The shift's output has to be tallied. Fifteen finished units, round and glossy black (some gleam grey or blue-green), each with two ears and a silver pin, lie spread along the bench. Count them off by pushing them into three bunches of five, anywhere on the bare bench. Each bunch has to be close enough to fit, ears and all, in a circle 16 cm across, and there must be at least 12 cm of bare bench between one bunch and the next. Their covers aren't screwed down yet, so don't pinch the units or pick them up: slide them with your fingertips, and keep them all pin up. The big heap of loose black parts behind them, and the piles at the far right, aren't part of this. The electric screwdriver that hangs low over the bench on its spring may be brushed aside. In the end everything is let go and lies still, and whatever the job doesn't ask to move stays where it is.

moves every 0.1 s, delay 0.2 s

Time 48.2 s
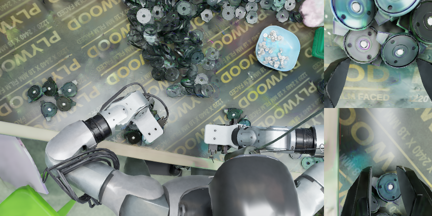C579 R574705250467594503511500599027e622636245 L519712264509599487421500439080e478653241

L502498498
hold
hold
hold
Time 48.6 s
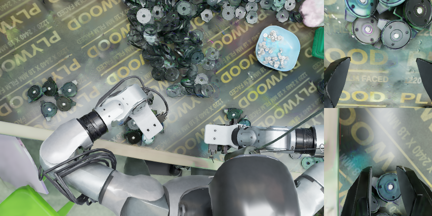C579 R574705250467594503511500599027e622636245 L518706266510599487420500439080e477649241

L500500499500499500500e500501499
L500501498500495499500e499503496
L500502496500489499500e498507492
L499502495500483498500e496509487
L497500495501478498500e496510483
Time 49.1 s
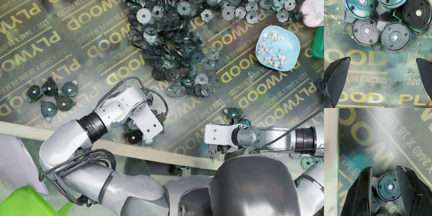C579 R574705250467594503511500599027e622636245 L518706264512598486424500435080e476650239

L494498496502473499500e495510480
L490496496502470500500e495509478
L486495496503469501500e495506476
L482494495503469502500e495504476
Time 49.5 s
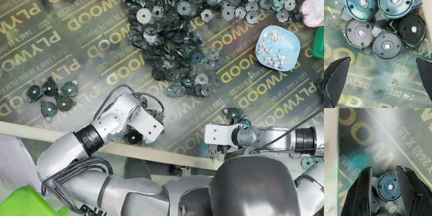C579 R574705250467594503511500599027e622636245 L516707260517598488447499415080e475653233

L482493495503471503500e496502477
L482493495503475503500e497500480
L484493496502480503500e497499484
L489495498502487502500e498499489
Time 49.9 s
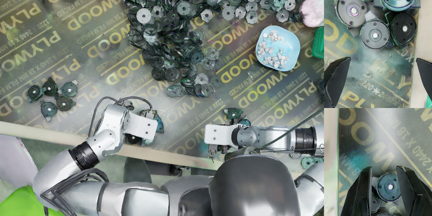C579 R574705250467594503511500599027e622636245 L510706257517598494481498402080e473655225

L495497500502494501500e499500495
L498500500
hold
L498501499
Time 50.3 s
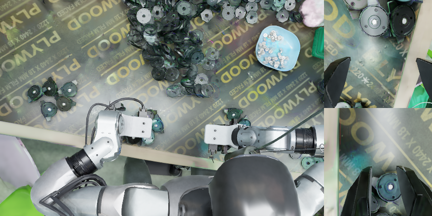C579 R574705250467594503511500599027e622636245 L507704256517599498491499400080e473654222

L498501499
hold
hold
hold
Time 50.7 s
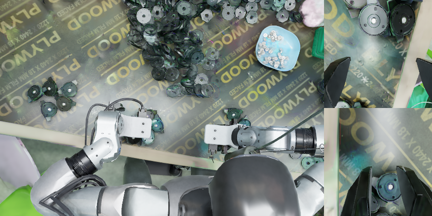C579 R574705250467594503511500599027e622636245 L507704256516599498492499400080e473654221

hold
L501506499499499500500
L502512499499497500500
L502517499500496500500
L501518499500496501500
